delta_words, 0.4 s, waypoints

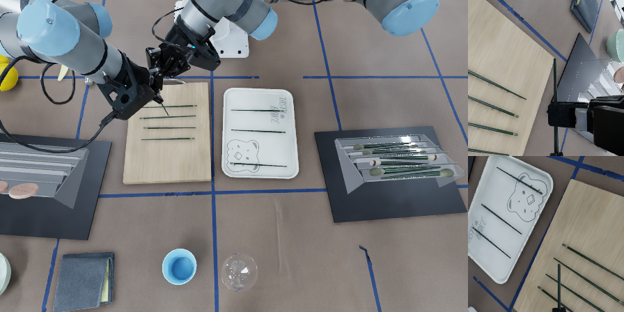R -150 625 429, 37 90 22, -78 43 -46, 4. L -165 623 476, -60 72 -35, -62 -70 -35, 3. Camera 808, 5 91 41, 100 -6 0

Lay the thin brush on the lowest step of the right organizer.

R left 6 up 17 near 3 tipaway 0 close 4 L right 11 up 14 away 7 tipaway 0 open 18
